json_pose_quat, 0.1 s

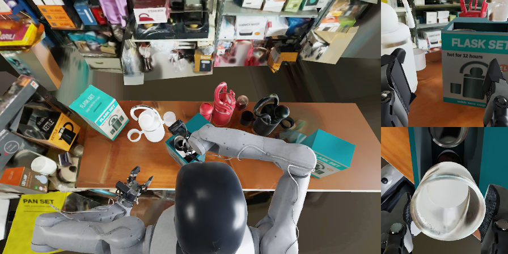R 393 46 324, 25 25 -94, 71 -71 0, 72. L 281 263 230, 81 -53 26, -55 -84 0, 75. Camera 54 25 1272, 41 2 -91, 1 -100 -1
{"right": {"position": [0.393, 0.046, 0.324], "rotation": [0.067, -0.909, -0.376, -0.165], "gripper": 0.072}, "left": {"position": [0.281, 0.263, 0.230], "rotation": [0.228, 0.582, -0.171, 0.761], "gripper": 0.075}}

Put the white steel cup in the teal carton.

{"right": {"position": [0.396, 0.045, 0.318], "rotation": [0.066, -0.909, -0.376, -0.166], "gripper": 0.031}}
